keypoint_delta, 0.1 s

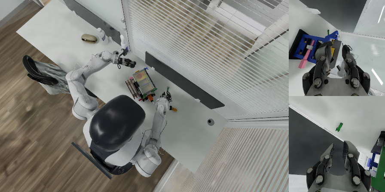R 215 1218 290, 28 77 58, -93 36 -2, 23. L -83 1100 539, 95 31 -8, 31 -95 -1, 24. Camera 1312, 1 98 22, 100 -1 0

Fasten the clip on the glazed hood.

R525510528482532466470513482 L500500500499505500502496500
